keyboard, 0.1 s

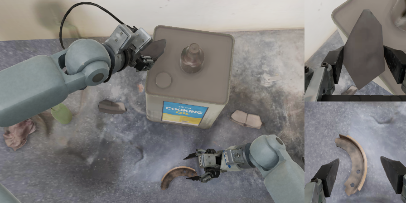R 117 1356 141, -72 69 -9, -12 0 99, 63. L -9 1050 430, 44 80 41, 69 0 -73, 53. Camera 1437, 0 96 26, 100 0 0

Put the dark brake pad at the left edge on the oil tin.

R> a2 f3 s2 q2 x1 L> d5 f1 w1 x41
